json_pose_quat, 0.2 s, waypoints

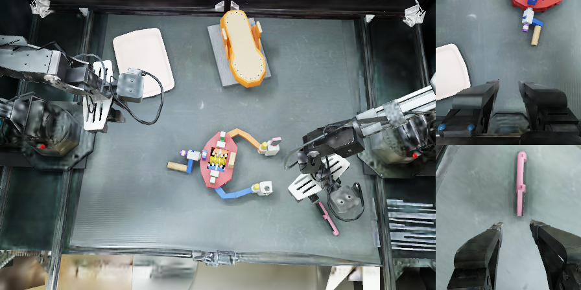R -158 -250 57, -37 -34 -87, -56 83 -9, 31. L 2 240 199, 0 -32 -95, -100 0 0, 25. Camera -284 22 937, 28 0 -96, 2 -100 1
{"right": {"position": [-0.158, -0.250, 0.057], "rotation": [0.231, 0.271, -0.927, 0.116], "gripper": 0.031}, "left": {"position": [0.002, 0.240, 0.199], "rotation": [0.115, 0.698, -0.698, 0.112], "gripper": 0.025}}

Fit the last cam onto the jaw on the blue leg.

{"right": {"position": [-0.151, -0.241, 0.057], "rotation": [0.324, 0.255, -0.901, 0.133], "gripper": 0.032}}
